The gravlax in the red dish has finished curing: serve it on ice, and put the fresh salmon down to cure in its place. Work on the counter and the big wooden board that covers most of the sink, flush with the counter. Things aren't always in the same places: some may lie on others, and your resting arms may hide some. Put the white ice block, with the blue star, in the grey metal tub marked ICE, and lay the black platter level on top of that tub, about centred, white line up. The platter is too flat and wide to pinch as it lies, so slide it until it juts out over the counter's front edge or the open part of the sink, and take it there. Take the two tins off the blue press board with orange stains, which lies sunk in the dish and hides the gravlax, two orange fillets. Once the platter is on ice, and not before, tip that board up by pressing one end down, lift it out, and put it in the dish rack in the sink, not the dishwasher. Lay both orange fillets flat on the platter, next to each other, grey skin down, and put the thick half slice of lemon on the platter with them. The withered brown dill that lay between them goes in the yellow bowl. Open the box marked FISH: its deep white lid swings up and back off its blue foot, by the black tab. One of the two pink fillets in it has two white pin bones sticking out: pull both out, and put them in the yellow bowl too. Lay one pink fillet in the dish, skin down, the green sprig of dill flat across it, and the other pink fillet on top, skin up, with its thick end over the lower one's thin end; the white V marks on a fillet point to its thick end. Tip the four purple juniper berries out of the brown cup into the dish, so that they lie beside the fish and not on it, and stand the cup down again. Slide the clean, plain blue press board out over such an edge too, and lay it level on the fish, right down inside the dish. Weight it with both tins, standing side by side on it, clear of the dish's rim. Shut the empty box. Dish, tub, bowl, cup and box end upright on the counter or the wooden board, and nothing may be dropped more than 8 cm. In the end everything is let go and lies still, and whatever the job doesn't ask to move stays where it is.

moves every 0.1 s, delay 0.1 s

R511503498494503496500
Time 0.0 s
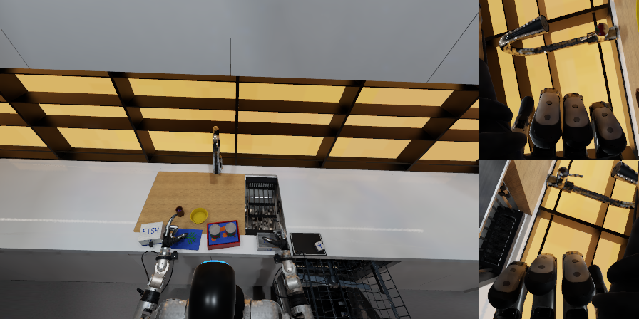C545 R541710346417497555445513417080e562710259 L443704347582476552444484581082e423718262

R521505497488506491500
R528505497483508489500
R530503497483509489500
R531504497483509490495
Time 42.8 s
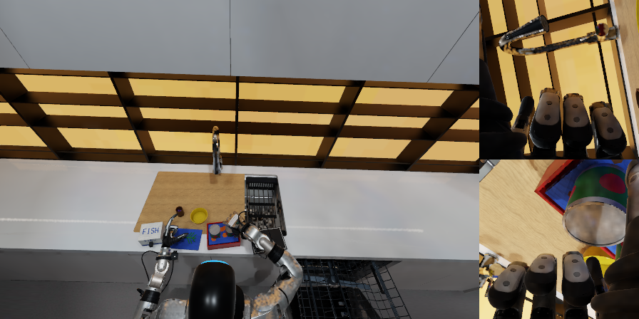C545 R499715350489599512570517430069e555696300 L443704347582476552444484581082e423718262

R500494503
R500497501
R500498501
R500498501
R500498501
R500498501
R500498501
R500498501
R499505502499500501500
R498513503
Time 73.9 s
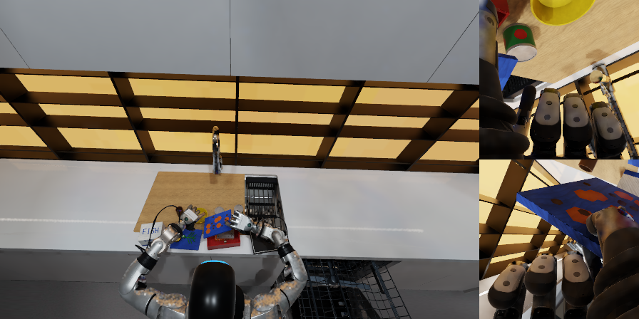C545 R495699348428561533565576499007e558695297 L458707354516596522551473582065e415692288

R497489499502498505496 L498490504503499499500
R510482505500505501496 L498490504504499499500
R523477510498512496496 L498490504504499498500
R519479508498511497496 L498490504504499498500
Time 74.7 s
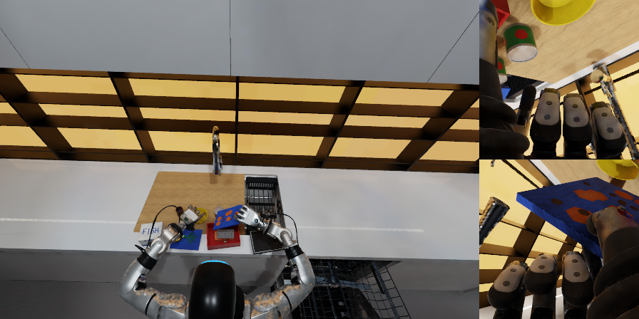C545 R506695354445571544572567480007e563690293 L458707354515596522551473582065e415692288

R532496516496519491496 L499490504504499498500
R533497516496519491496 L499490504503499498500
R534498517496519491496 L499490504503499498500
R534496517496519491496 L498490504504499499500
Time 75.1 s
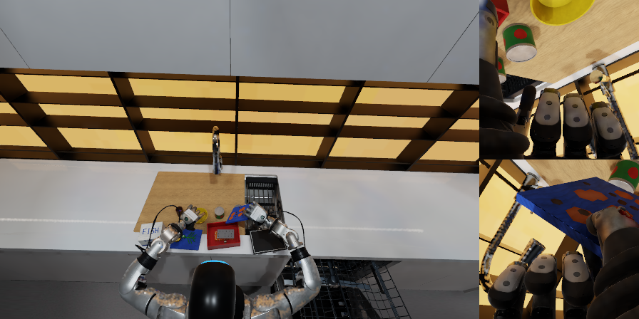C545 R520696359471582549573552456007e566685290 L458706354515596522551473582065e415692288

R534495518496520490496 L498491504503499499500
R536497519496521490496 L498491504503499499500
R536498518496521490496 L498491504503499498500
R537499518496521489496 L498491504503498498500
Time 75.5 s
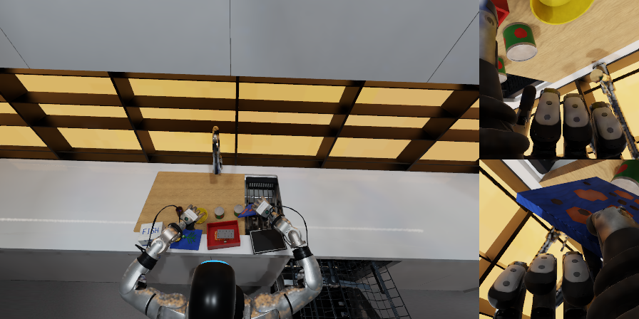C545 R530696364491587548568540439007e566683290 L458706354515596522551473582065e415692288

R536505518496521489496 L498491504503498498500
R535511517496521489496 L498491504503498498500
R526523513498515493496 L499491504503499499500
R518530510500509496496 L499491504503499499500
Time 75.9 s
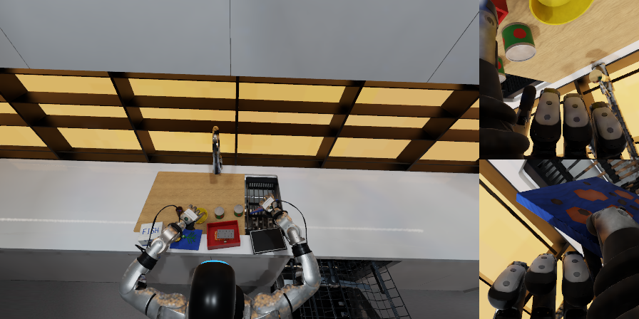C545 R543701370516590540555526420007e565683292 L458706354515596522551473582065e415692288

R514535508501505497496 L498491503503499499500
R508520507502503498496 L498491503503499498500
R505520507503502499496 L498491504503499498500
R503525507503501499496 L499490504504499498500
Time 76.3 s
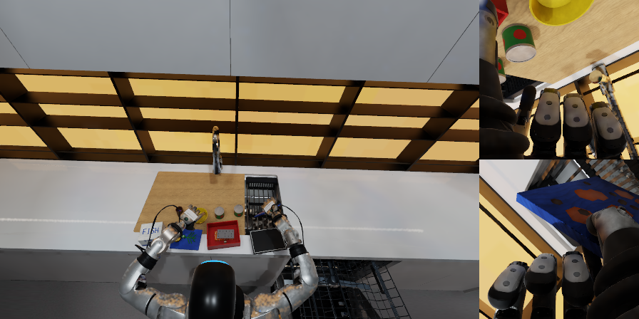C545 R545712372520590538552524418007e564687293 L458707354515596522551474582065e415692288

R503524506 L499490504504499498500
R503520507 L499490504504499498500
R501518507 L499490504504499498500
R501518507 L499490504504499498500
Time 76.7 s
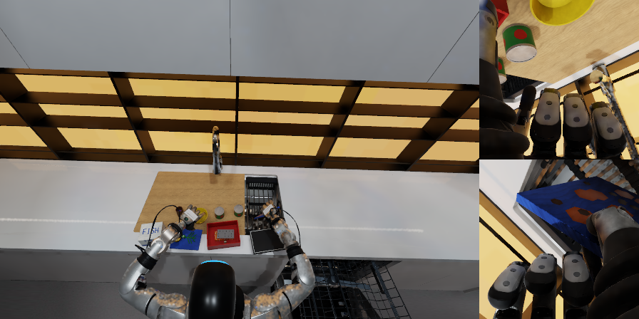C545 R546721373520590538551523417007e563691294 L458707354515596522551473582065e415692288

R502509505 L499490504503499499500
R502507505 L499490504503499499500
R500508504 L498490504503499499500
R500508505 L498491504503499498500
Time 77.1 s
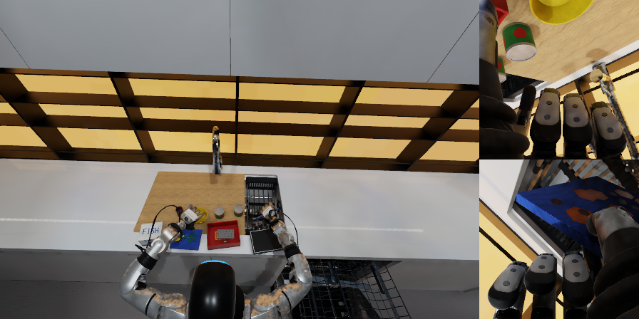C545 R546726374521590538551523417007e561693295 L458706354515596522551473582065e415692288

R501507504 L498491504503498498500
R501506504 L498491504503498498500
R500505504 L498491504503498498500
R500505504 L499491503503499498500
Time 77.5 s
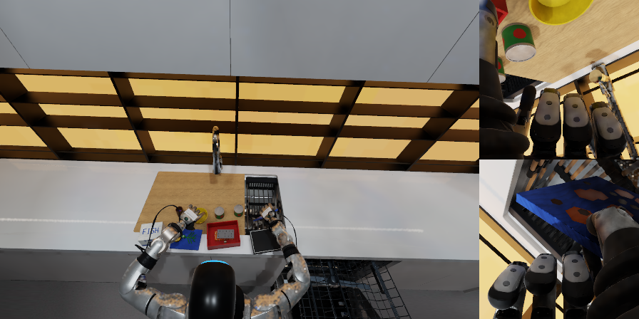C545 R546730375521590538551523417007e560695295 L458706354515596522551473582065e415692288

R500504503 L499491503503499498500
R500502503 L499491503504499498500
R500499502 L499490504504499498500
R500498502 L499490504504499499500
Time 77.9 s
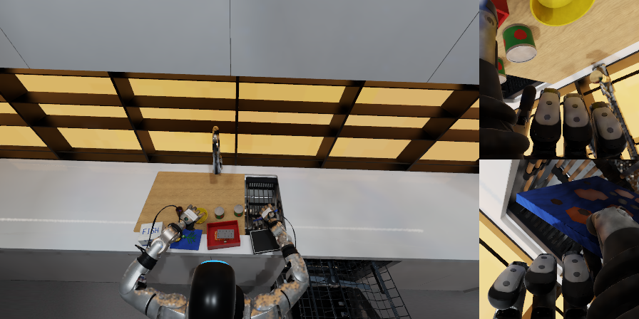C545 R546731375521590538551523417007e560696296 L458707354515596522551473582065e415692288

R499497502 L498489504504499499500
R500497502 L498490504503499499500
R499497502 L498490504503499498500
R500497502 L498490504504498498500
R500497502 L498490505504498498500
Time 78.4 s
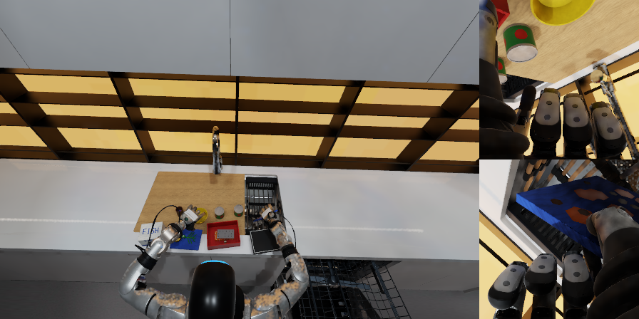C545 R546732375521590538551523417007e560696296 L458707354515596522551473582065e415692288

R499497502 L499489505504499498500
R499497502 L499489505504499499500
R499497502 L498489504504499499500
R500497502 L498490504503499498500
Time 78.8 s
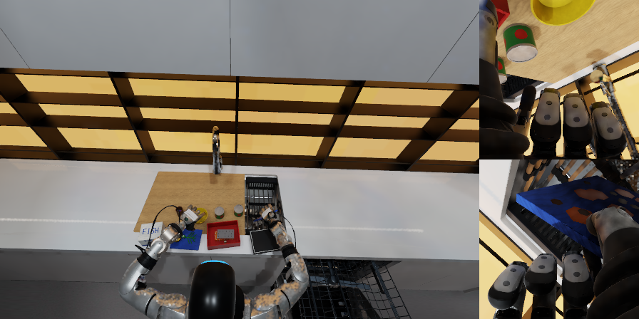C545 R546732375521590538551523417007e560696296 L458707354516596522551473582065e415692288

R499497502 L498490504503499498500
R499497502 L499490504503499498500
R500497502 L499490505504498498500
R499498502 L499490505504498498500
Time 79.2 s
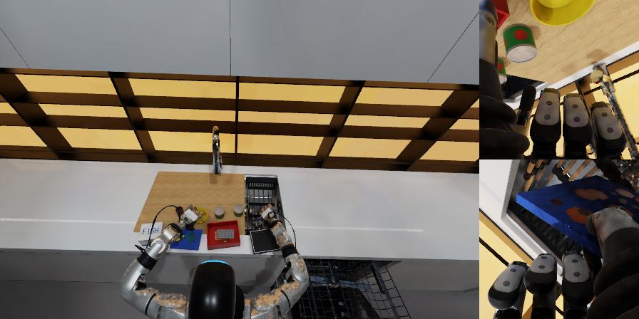C545 R546731375521590539551524417007e560696296 L458707354515596522551473582065e415692288

R499498502 L499490504504499499500
R500497502 L499490504503499499500
R500497501 L499490504503499499500
R500498501 L498490504503499499500
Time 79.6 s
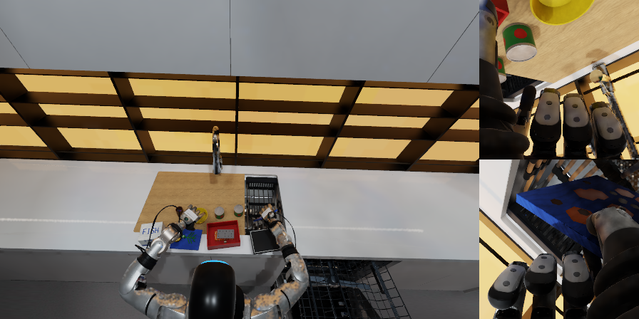C545 R546732375521590539551524417007e559696296 L458706354516596522551473582065e415692288

R499497502 L498491504503499498500
R500497502 L498491504503499498500
R500498502 L498491504504498498500
R499497502 L498491504504499498500
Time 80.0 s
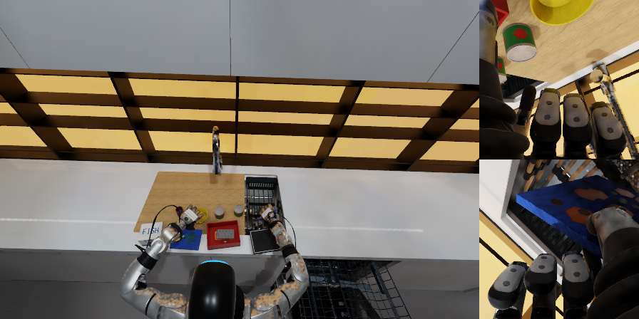C545 R546732375521590539551524417007e560696296 L458707354515596522551473582065e415692288

R500497502 L498490504504499499500
R499497502 L498489504504499499500
R499497502 L498489505503498499500
R499497502 L498490505503498499500
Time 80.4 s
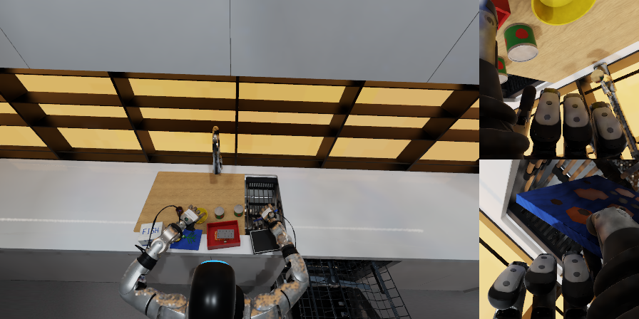C545 R546732375521590539551524417007e560696296 L458707354516596522551473582065e415692288

R499497502 L498490505503498498500
R499497502 L498491504503498498500
R499497502 L498491504503499498500
R500498501 L498491504503499499500
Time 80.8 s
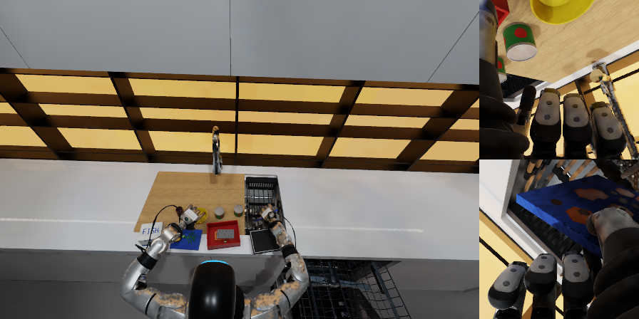C545 R546731375521590539551524417007e560696296 L458706354515596522551473582065e415692288

L498491504503499499500
L497491504503498498500
L497491504503498498500
L498491504504498498500
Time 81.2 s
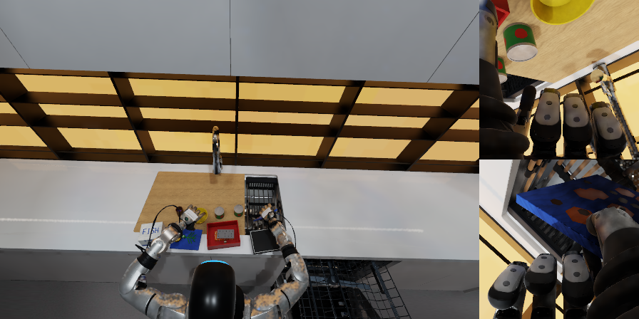C545 R545731375521589540551525418007e559696296 L458706354515596522551473582065e415692288

L498490504504499498500
L498490504504499499500
L498489504504499499500
L498490505504498499500
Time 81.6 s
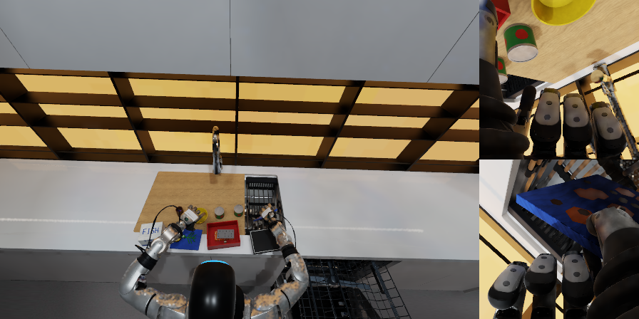C545 R545731375521589540551525418007e559696296 L458707354516596522551473582065e415692288

L498490505503498498500
L507496503498493497500
R500501500 L516502501492489496500
R500501500500501500536 L522506500489485495500
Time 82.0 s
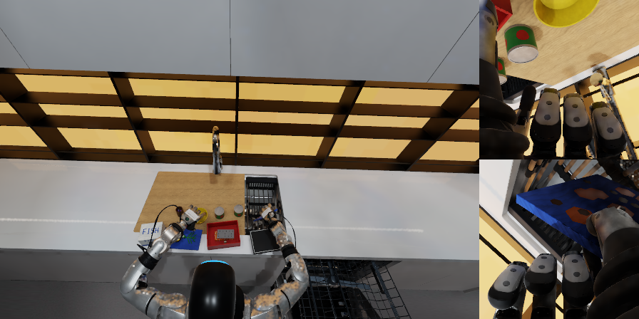C545 R545731375521589540551525418007e560696296 L460708354516597519548476584065e416693290

R500500500500501500536 L520508501488483496500
R499501500499500500521 L520511500487482496500
R499502499499500500505 L519513500487483497500
R500489496 L519514500486483497496
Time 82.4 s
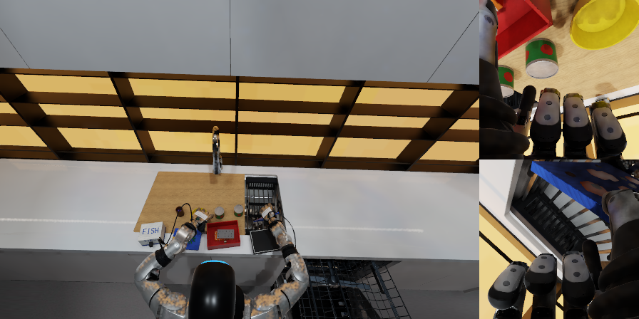C545 R546731376521589540551525418036e560695296 L470713352519598503532491594065e424698298

R501475493 L519514500486482497500
R499464493 L517513501488483497500
R496462494 L514512502489484498500
R494466496 L510508504492486498500
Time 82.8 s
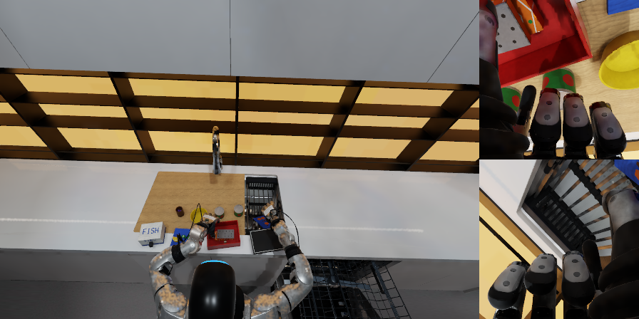C545 R547721374523589540550525417036e562692294 L478720350523596486516510598065e433700305

R487469494 L507510504496490499500
R480470492 L505513504499492499500
R478471491 L505513504501495499500
R473476489 L502505506502496499500
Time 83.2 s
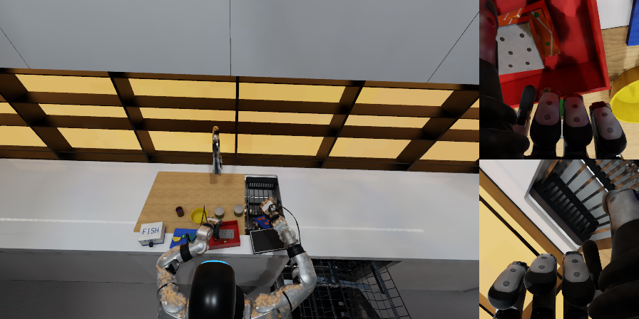C545 R543710372522589540551524418036e563688294 L482727348525594478507520598065e438702308

R469482487 L500497507504497500500
R468484487 L499494507504498500500
R477489491 L500493507504499500500
R482491493 L500492507504499499500
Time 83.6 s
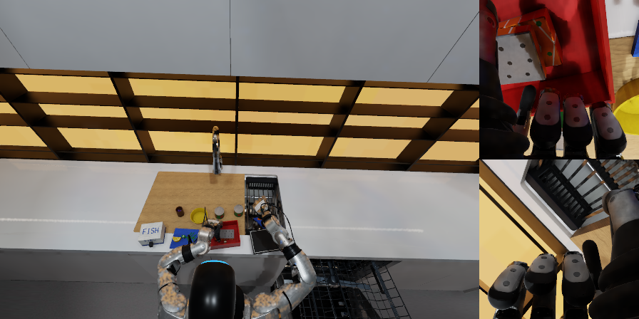C545 R533703368522589540551524418036e563687295 L482729348525594478505522598064e439703307

R484493493 L500492507504499499500
R483493494 L500492507504499499500
R486494495 L500492507504499499500
R489495496 L500492507504498499500
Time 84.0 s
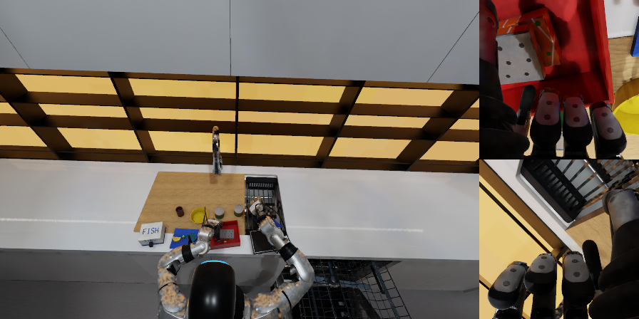C545 R528701366521589540551525418036e562687296 L482729348525594478505522597064e439703307

R492496496 L500492507504498499500
R492497497 L500492507504499499500
R492497497 L501492507504499499500
R492497497 L501492507504499499500
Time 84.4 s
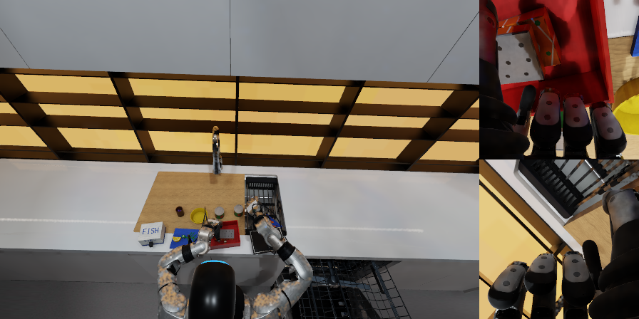C545 R525699365521589540551525418036e561687297 L482729348525594478505522597064e439703307

R494498497 L500492507504499499500
R496500499 L500491506504499499500
R498501500 L500491506504499499500
L500491506504499499500
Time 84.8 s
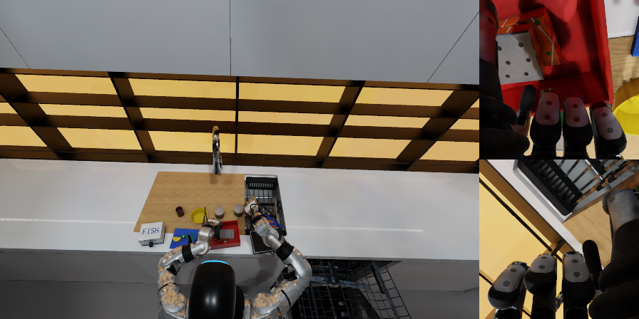C545 R523698364521589540551525418036e560687298 L482729349525594478505522597064e439703307

L501491506504499499500
L501491506504499499500
L501492506504499499500
L501492506504499499500
L501492506504499499500
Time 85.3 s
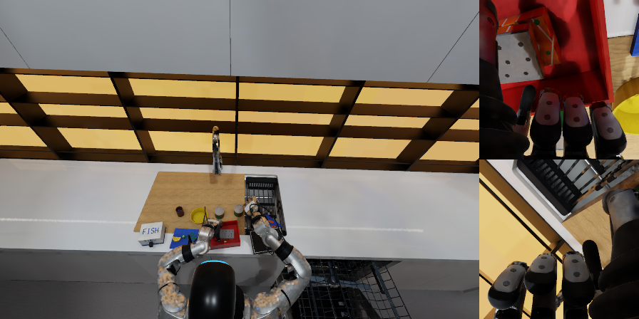C545 R522698364521589540551525418036e560687298 L482729349525594478505522598064e439703307

L501492506504499499500
L501492506504499499500
L501492506504499499500
L500493505504499499500
L500495504503500500500
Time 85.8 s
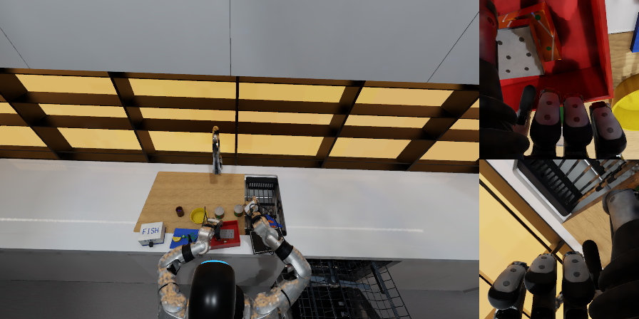C545 R523698364521589540551525417036e560687299 L482728349526594479504520598064e439703308

L500496503
L500497502
L500498502
L499498502
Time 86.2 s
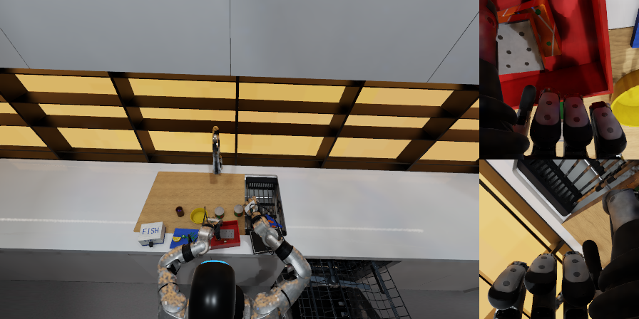C545 R523698364521589540551525417036e560687299 L482727350526595481504519598064e439703308

L499498502
L499498502
L499498502
L499498502
L500498501
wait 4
R500500496499499508500 L503507498
R500499493498498517500 L506513496499500500500
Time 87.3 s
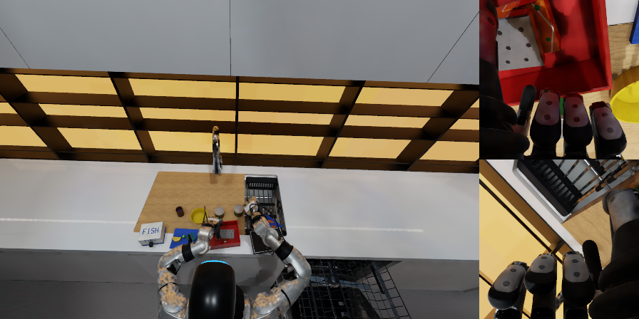C545 R523698364521589540551525417036e560687298 L482727350526595482504518598064e439703308

R499497490497497523505 L506517496
R498494490498497525505 L504517496
R497493490498496525500 L501512498
R498493490499496525500 L500506499
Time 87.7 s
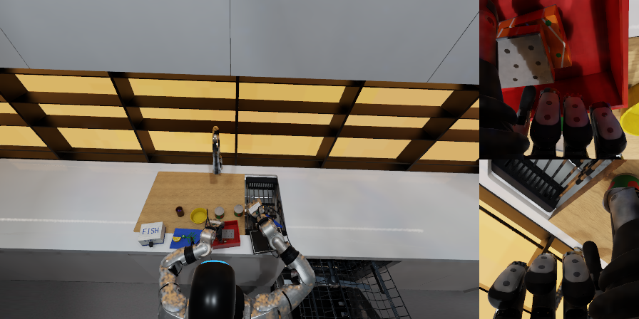C545 R523699361498593536545533417039e563689293 L484731349526595481505518598064e441705307

R498492490499496525505 L500503499500499500466
R498493489498497525505 L500503499499500500466
R498493489498496525500 L500488499499500500488
R499493490499497525500 L500473498499500500489
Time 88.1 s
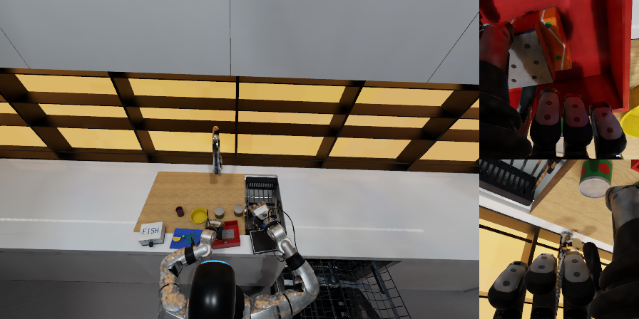C545 R523698358470590533537542417042e566693288 L484731349526595482504518598043e441705307

R499493490499497525505 L500462498499500499489
R499492490499497525505 L501461497499500499489
R499492489498496525500 L501462497
R499493489498496525500 L501462497
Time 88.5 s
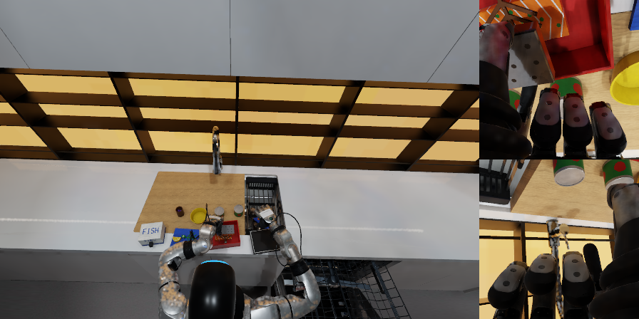C545 R524698354445578529526549417044e567697282 L484718349525595483504517599043e441697311

R499493489498496525505 L502463497e500465507
R500493489498497525505 L504465497497500498490e501463505
R500494489498497525500 L506479496497502491490
R500494489498497525500 L508492496497505483490
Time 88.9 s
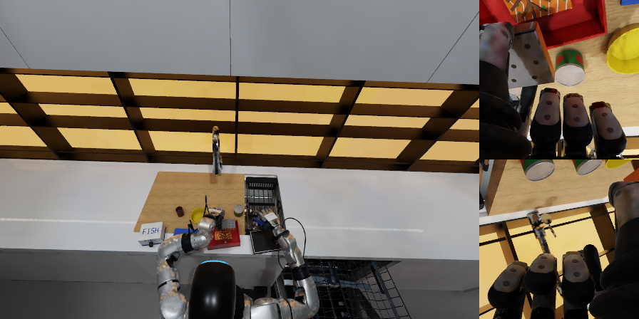C545 R524697351424560525514552416047e566702278 L486703349527595483506516599043e441686313

R500494489498496525505 L510495497499506478490
R500494488498496525505 L513491496502508476490
R500495488498496525500 L515491496503508476490
R500495488498497525500 L516492496503508476490
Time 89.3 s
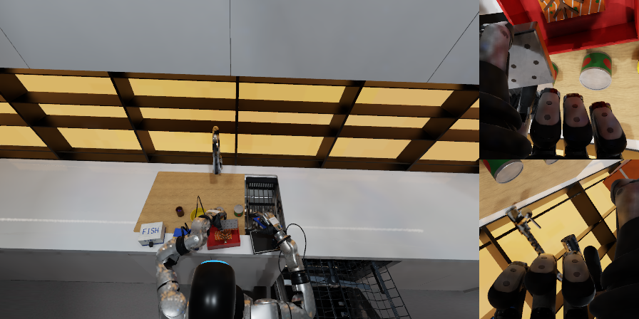C545 R524696347408533520500552414050e563708275 L489703347551584479517514597043e439694311

R501495488498497525500 L516491496503508476490
R501495487498497525500 L515491496503508477490
R501495487498496525506 L515491496503508477490e501524489
R500495487497496525506 L515492495503508477490
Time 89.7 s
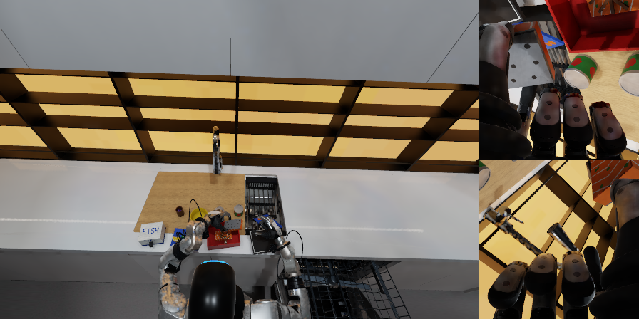C545 R524696345402509517489549413052e560713272 L494701347568570477526506596043e439703307

R500495488497496525505 L516493494502509476490
R499497487497495525500 L517493494502510476490
R498497487497495525500 L515493495503509477490
R498498487497495525500 L515494495503509477490
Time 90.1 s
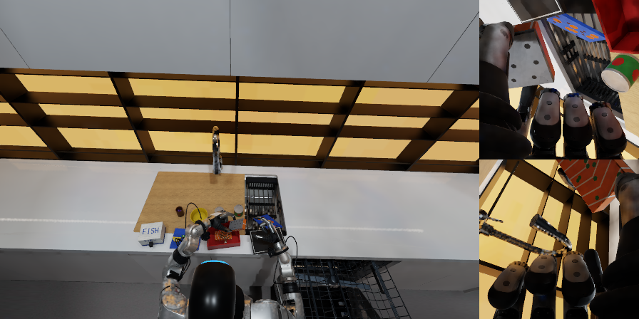C545 R524695341403481514479542412056e556717269 L499700346582549472535495594043e441712303

R491495489497496520500 L516494494503509477490
R485493491498496515500 L515494493502509478490
R486494493499497509500 L511495494501507484490
R491498495498497506500 L511495493501506485490
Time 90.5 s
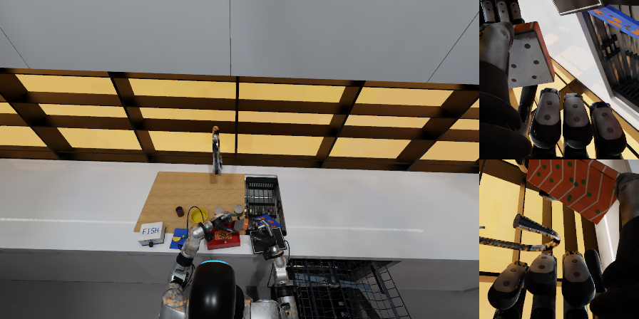C545 R522693339409461512473535410056e552720267 L503699345590528466539483590043e446718298

R495500496498498503500 L511496493501507485490
R496501496498498502500 L512497492501507484490
R497501496 L508497494501506489490
R497501496 L508496494501505489490
